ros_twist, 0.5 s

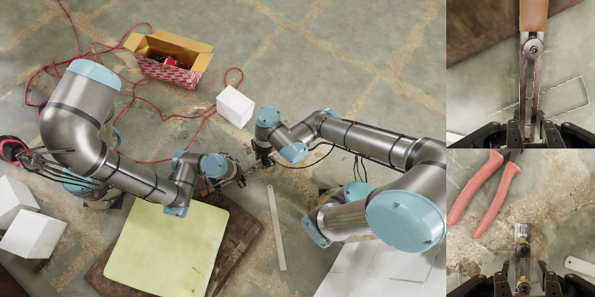R 159 -164 43, -15 -8 -99, -84 -51 17, 42. L 108 -85 23, 21 -35 -91, 85 52 0, 27. Camera -221 -20 1099, 38 2 -93, 7 -100 1

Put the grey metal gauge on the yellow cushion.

right_twist: {linear: {x: 0.207, y: -0.085, z: 0.118}, angular: {x: -0.26, y: -0.11, z: -0.22}}
right_gripper: {position: 0.042}
left_twist: {linear: {x: -0.003, y: 0.010, z: 0.083}, angular: {x: 0.00, y: 0.00, z: 0.00}}
left_gripper: {position: 0.000}
